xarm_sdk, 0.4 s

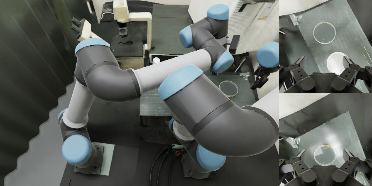R 330 -516 281, 0 0 -100, -90 43 1, 85. L 403 -358 282, -15 -31 -94, -91 42 0, 85. Camera -156 -8 953, 51 4 -86, 5 -100 -1
right.set_servo_cartesian([330.3, -516.0, 281.4, 179.7, 0.1, -115.3])
right.set_gripper_position(849)
left.set_servo_cartesian([403.1, -357.6, 282.0, 179.8, -20.2, -114.8])
left.set_gripper_position(848)

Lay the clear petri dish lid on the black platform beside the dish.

right.set_servo_cartesian([330.4, -517.8, 287.1, 180.0, -0.2, -115.1])
right.set_gripper_position(850)
left.set_servo_cartesian([404.2, -354.4, 288.2, 179.9, -20.3, -114.8])
left.set_gripper_position(849)
